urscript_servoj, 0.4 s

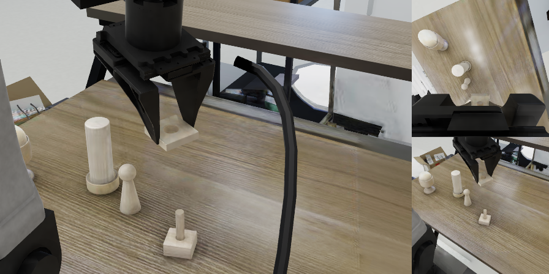R joints 7 89 68 -61 -9 -60, 276 21 106, 11 17 -98, 92 -39 4, 40. Camera -161 -277 402, 74 44 -51, 51 -86 0
servoj([0.1135, 1.5501, 1.1814, -1.0670, -0.1606, -1.0477])
rq_move(117)

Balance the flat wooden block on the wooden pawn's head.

servoj([0.2620, 1.4751, 1.1151, -1.0727, -0.1220, -0.8632])
rq_move(138)
